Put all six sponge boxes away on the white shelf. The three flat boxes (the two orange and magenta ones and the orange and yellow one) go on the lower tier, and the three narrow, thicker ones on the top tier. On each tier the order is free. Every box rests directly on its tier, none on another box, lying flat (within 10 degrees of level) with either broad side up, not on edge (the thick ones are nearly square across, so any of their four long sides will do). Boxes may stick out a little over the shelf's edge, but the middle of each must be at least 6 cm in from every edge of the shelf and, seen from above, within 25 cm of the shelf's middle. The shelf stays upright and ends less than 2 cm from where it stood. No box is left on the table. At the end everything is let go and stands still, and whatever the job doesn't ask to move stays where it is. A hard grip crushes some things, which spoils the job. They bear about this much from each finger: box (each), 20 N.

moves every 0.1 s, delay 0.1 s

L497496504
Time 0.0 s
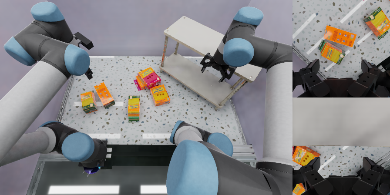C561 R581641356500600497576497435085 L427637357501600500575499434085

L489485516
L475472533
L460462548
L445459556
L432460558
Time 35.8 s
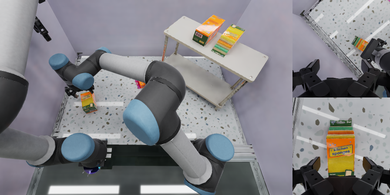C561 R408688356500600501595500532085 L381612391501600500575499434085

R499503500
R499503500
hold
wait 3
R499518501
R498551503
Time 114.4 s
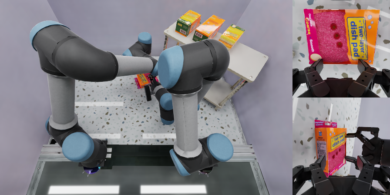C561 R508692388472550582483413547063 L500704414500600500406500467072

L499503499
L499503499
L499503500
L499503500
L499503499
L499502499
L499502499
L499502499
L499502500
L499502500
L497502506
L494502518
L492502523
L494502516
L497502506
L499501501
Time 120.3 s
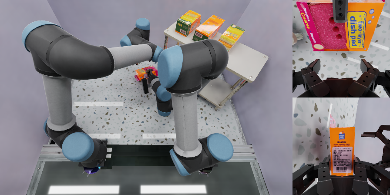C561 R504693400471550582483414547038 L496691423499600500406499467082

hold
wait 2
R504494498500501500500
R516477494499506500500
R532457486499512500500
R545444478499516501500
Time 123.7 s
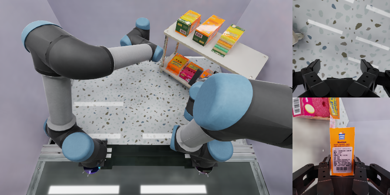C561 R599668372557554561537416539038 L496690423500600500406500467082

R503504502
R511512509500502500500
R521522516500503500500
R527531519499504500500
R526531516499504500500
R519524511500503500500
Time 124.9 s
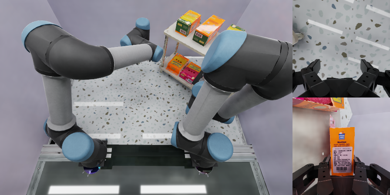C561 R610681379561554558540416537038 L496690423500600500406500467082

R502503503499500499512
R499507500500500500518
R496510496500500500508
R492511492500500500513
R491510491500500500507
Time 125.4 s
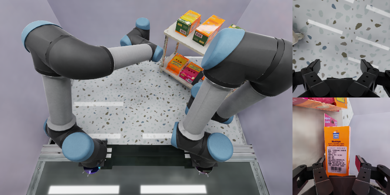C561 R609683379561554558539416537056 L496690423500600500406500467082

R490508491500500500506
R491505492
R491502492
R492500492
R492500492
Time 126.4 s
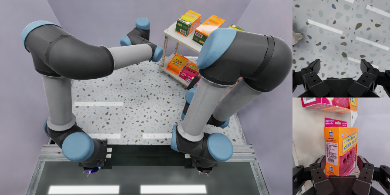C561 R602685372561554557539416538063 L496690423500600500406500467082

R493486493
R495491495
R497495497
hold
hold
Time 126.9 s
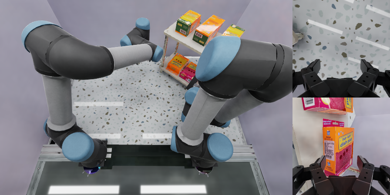C561 R600680370561554558539416538063 L496690423500600500406500467082

hold
hold
R499498499
R495492497
R491484495
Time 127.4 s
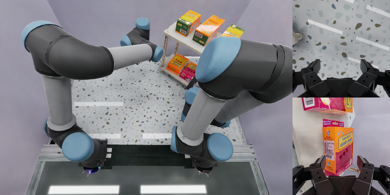C561 R600680370561554557539416538063 L496690423500600500406500467082

R486477491
R484474488
R483473485
R485475484
R488479485
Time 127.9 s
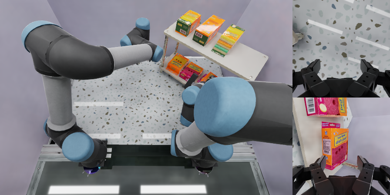C561 R594670365561554557539416538063 L496690423500600500406500467082

R493486490
R497493496
R499498499
hold
hold
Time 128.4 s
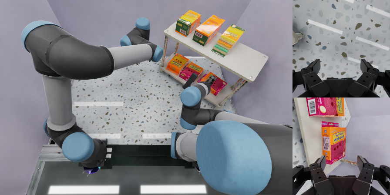C561 R591666361561554557539416537063 L496690423500600500406500467082

hold
hold
hold
hold
hold
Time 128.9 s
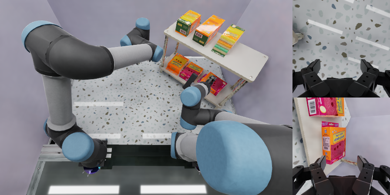C561 R591666361561554557539416537063 L496690423500600500406500467082

hold
hold
hold
hold
hold
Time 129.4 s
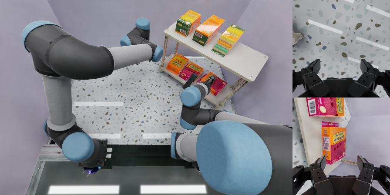C561 R591666361561554557539416537063 L496690423500600500406500467082

done
